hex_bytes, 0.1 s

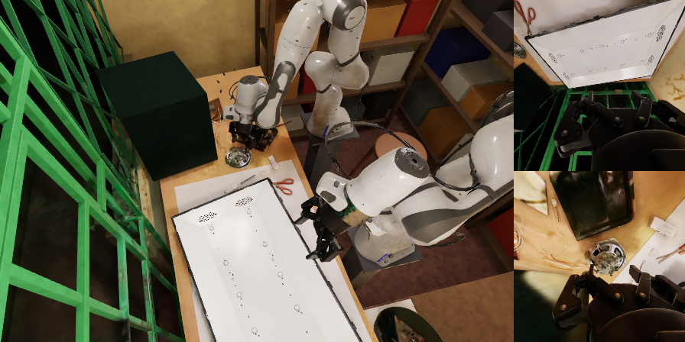R -74 1079 834, -13 98 -15, 67 -3 -74, 84. L 117 745 277, -48 87 -10, 23 1 -97, 89. Camera 1147, 0 84 55, 100 0 0

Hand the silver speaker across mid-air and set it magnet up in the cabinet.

80481680D8348018F20E2800800800800800800000
